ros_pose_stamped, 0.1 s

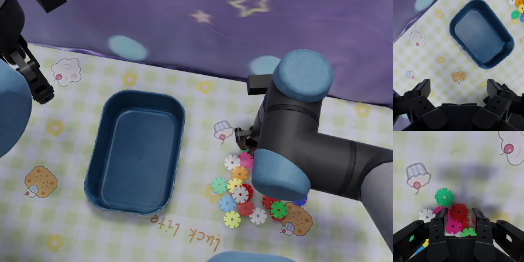R 364 -131 37, -1 4 -100, 21 -98 -4, 37. L 326 230 312, -1 1 -100, -68 -73 0, 85. Camera 79 -35 802, 37 5 -93, 13 -99 0
right_pose: {position: {x: 0.3637, y: -0.1311, z: 0.0369}, orientation: {x: -0.994, y: -0.103, z: 0.003, w: 0.018}}
right_gripper: {position: 0.0370}
left_pose: {position: {x: 0.3260, y: 0.2303, z: 0.3115}, orientation: {x: -0.930, y: 0.368, z: 0.005, w: 0.002}}
left_gripper: {position: 0.0849}

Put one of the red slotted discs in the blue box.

right_pose: {position: {x: 0.3632, y: -0.1304, z: 0.0353}, orientation: {x: -0.994, y: -0.107, z: 0.001, w: 0.017}}
right_gripper: {position: 0.0368}
left_pose: {position: {x: 0.3259, y: 0.2303, z: 0.3114}, orientation: {x: -0.930, y: 0.368, z: 0.006, w: 0.002}}
